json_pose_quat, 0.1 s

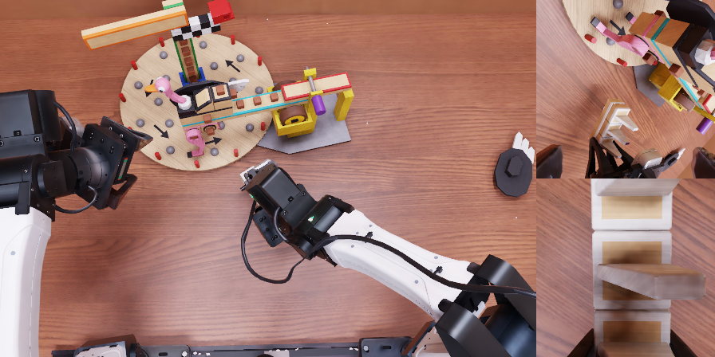R 267 -3 76, 37 23 -90, 55 -83 1, 31. L 304 206 250, 43 -43 -79, 69 -41 60, 68. Camera 48 24 895, 32 -2 -95, -3 -100 1
{"right": {"position": [0.267, -0.003, 0.076], "rotation": [0.059, -0.933, -0.283, -0.214], "gripper": 0.031}, "left": {"position": [0.304, 0.206, 0.250], "rotation": [0.310, 0.833, 0.448, 0.093], "gripper": 0.068}}

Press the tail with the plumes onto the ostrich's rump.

{"right": {"position": [0.284, 0.034, 0.119], "rotation": [0.098, -0.880, -0.348, -0.308], "gripper": 0.000}, "left": {"position": [0.308, 0.207, 0.283], "rotation": [0.303, 0.874, 0.376, 0.049]}}
